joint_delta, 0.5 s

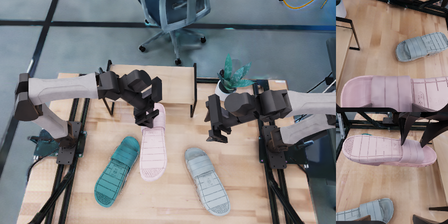R joints 0 72 72 -43 0 0, -13 -127 263, -3 73 -68, 100 4 0, 73. L joints 17 88 77 -42 18 1, 46 89 216, -14 -64 -75, -97 -5 22, 63. Camera -314 23 1041, 43 0 -90, 2 -100 1

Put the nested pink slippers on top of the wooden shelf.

L654594757261593669482
